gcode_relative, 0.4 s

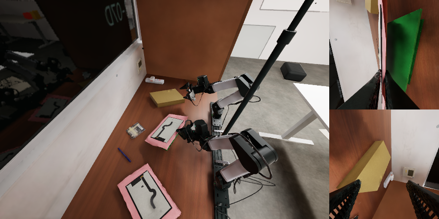R 288 -357 148, 90 -1 -43, 43 -8 90, 89. L 273 5 118, 81 -38 -45, -40 20 -89, 7. Camera 257 492 835, 15 -67 -73, -98 -21 0

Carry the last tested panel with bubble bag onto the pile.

T1 G91 G1 X0.0 Y0.0 Z0.0 A0.0 B0.0 C0.0 S89.4
T2 G91 G1 X-0.1 Y-0.5 Z0.1 A-0.2 B-0.3 C0.0 S0.0
